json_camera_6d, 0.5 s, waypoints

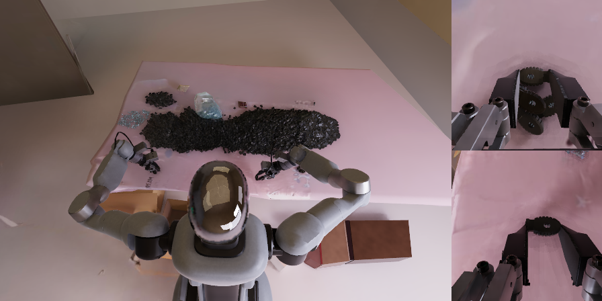R 182 153 1408, -63 45 64, 0 -82 57, 29. L -397 105 1452, 38 38 84, 38 77 -52, 29. Camera 1273, 0 -56 -83
{"right": {"position": [0.182, 0.153, 1.408], "rotation": [-0.780, -0.361, -0.512, 0.001, -0.818, 0.575], "gripper": 0.029}, "left": {"position": [-0.397, 0.105, 1.452], "rotation": [0.845, -0.514, -0.147, 0.376, 0.767, -0.520], "gripper": 0.029}}

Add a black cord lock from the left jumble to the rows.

{"right": {"position": [0.183, 0.158, 1.414], "rotation": [-0.778, -0.364, -0.512, 0.002, -0.816, 0.577], "gripper": 0.025}, "left": {"position": [-0.406, 0.083, 1.412], "rotation": [0.846, -0.511, -0.151, 0.373, 0.771, -0.517], "gripper": 0.023}}
